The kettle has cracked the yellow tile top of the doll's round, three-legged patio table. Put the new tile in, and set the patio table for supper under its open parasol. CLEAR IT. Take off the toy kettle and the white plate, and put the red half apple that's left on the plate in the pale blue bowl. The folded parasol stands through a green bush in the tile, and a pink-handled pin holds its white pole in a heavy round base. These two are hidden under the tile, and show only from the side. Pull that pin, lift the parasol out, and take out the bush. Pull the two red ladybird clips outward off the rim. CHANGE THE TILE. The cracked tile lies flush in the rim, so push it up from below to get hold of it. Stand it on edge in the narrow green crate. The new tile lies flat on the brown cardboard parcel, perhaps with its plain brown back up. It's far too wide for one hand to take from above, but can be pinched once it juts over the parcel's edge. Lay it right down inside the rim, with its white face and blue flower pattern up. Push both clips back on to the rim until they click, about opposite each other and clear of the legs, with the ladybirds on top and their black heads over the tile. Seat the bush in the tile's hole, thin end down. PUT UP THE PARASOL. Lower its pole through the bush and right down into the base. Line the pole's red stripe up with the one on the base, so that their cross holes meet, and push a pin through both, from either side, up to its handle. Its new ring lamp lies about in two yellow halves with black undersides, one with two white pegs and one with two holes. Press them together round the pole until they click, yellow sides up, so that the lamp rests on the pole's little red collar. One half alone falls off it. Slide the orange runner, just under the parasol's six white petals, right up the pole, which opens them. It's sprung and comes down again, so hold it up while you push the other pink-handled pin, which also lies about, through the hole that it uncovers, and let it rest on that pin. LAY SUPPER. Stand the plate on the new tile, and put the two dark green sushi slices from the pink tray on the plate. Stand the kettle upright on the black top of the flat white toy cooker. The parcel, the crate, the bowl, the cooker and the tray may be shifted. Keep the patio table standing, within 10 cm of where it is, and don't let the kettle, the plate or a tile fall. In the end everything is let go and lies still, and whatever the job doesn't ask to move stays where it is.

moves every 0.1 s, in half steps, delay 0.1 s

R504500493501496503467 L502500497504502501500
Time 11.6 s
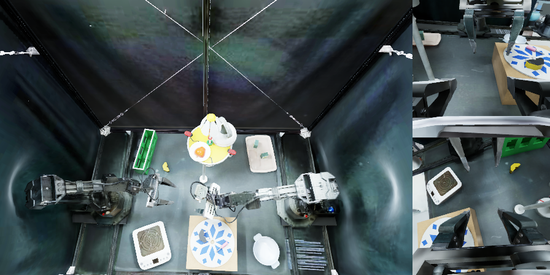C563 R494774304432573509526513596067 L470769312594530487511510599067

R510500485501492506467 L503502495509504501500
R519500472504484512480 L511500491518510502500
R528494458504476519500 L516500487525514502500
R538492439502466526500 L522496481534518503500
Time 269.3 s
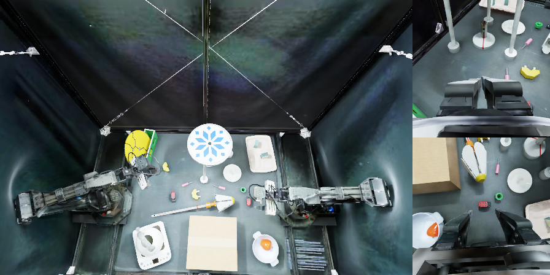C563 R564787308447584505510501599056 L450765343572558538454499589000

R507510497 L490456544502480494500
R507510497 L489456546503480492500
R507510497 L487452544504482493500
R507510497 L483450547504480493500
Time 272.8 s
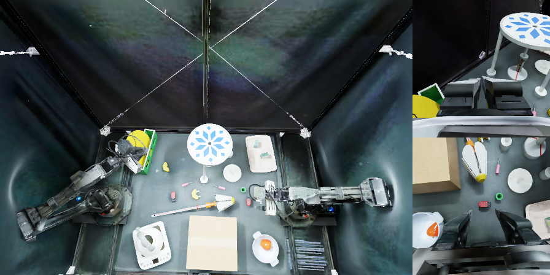C563 R564787308447585505510501599056 L439744359565544562431501572000

R501506498 L512498511
R504508498 L511500509
R504506498 L512500511
R504508498 L512498511
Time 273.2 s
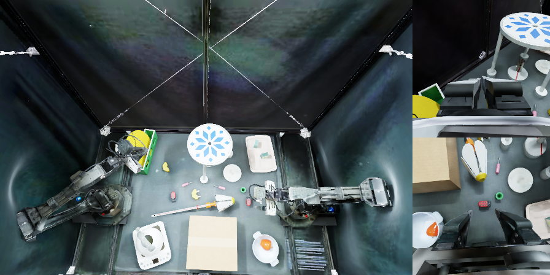C563 R564787308447585505510501599056 L439744359565544562431501572000

R504506498 L512500511
R500510500501500498500 L512498511
R496516502501502498500 L512500511
R492532502500506500500 L511498509
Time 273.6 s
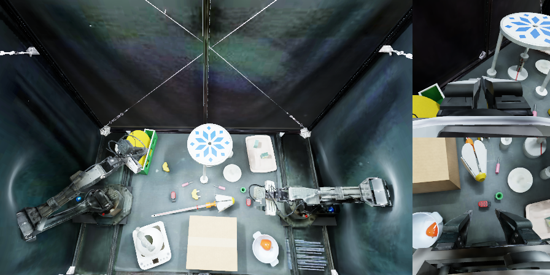C563 R564788309447585505511501599056 L439744359565544562431500572000

R487544501502508501500 L512498511
R487550498502506501500 L512498511
R489548495 L509500511
R492540494 L512498511
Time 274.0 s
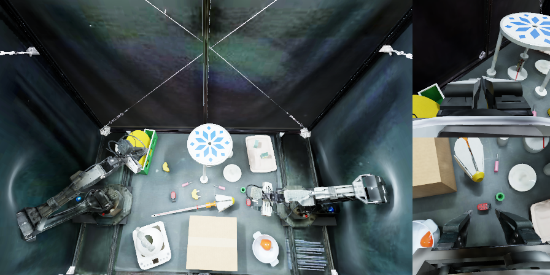C563 R561794309447584508516501599056 L439744359565544562431501572000

R497528493501500498500 L512500511
R499524494 L512498511
R499522494 L511498509
R501522496 L511498509
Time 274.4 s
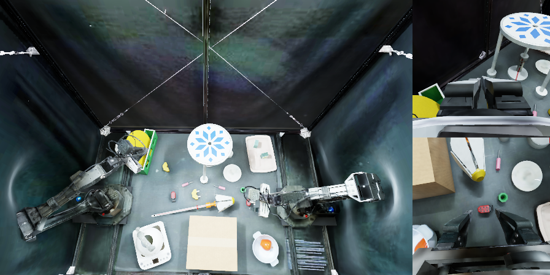C563 R560799309447584509518500598056 L439744359565544562431500572000

R501522496 L511500509
R501516496 L512500511
R502516497 L512500511
R501516498 L512500511
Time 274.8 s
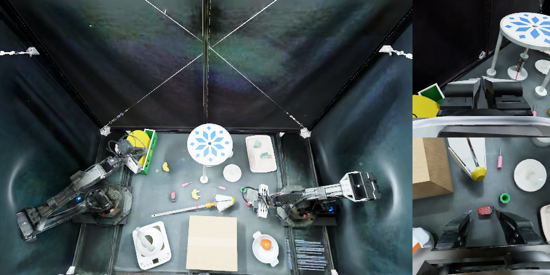C563 R559801309447584509517500598056 L439744359565544562431501572000

R504514498 L511498509
R504510498 L511500509
R507508500 L512500511
R506504499 L512500511
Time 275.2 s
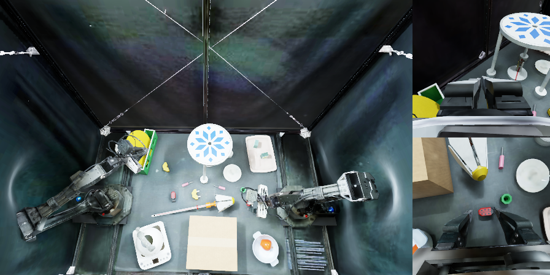C563 R559803308447584509516500599056 L439744358565544562431501572000

R507506500 L512500511
R507506500 L512500511
R507504500 L512498511
R507504500 L511500509
